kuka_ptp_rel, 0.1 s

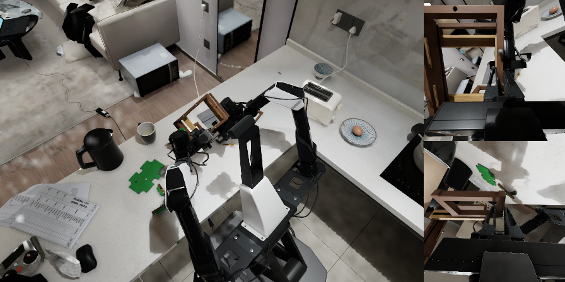R joints 29 98 -61 -10 31 112, 356 -50 148, 26 81 -52, -88 -2 -47, 15. L joints -39 104 -68 -28 -42 55, 340 -43 238, 10 -99 -12, -87 -2 -50, 10. Camera -158 469 1154, 41 -42 -81, -72 -69 0

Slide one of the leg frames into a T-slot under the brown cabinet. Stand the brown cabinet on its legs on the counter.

R: PTP_REL {A1 -0.31, A2 0.48, A3 -1.67, A4 1.34, A5 0.35, A6 -0.15}
R: GRIP(10.7)
L: PTP_REL {A1 0.02, A2 0.00, A3 0.08, A4 -0.19, A5 0.03, A6 0.01}
L: GRIP(0.0)
